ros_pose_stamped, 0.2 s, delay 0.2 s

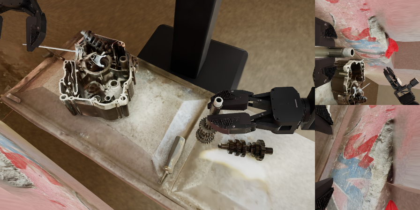R 371 -330 239, 77 22 -60, 29 -96 1, 82. L 318 197 236, 28 -92 -28, -96 -29 0, 20. Camera 579 182 653, -46 -22 -86, -42 91 0
right_pose: {position: {x: 0.3710, y: -0.3301, z: 0.2387}, orientation: {x: -0.884, y: -0.132, z: -0.445, w: 0.059}}
right_gripper: {position: 0.0824}
left_pose: {position: {x: 0.3182, y: 0.1969, z: 0.2362}, orientation: {x: 0.643, y: -0.475, z: 0.483, w: 0.358}}
left_gripper: {position: 0.0200}

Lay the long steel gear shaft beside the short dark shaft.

left_pose: {position: {x: 0.3326, y: 0.3156, z: 0.2041}, orientation: {x: 0.665, y: -0.482, z: 0.461, w: 0.336}}
left_gripper: {position: 0.0000}
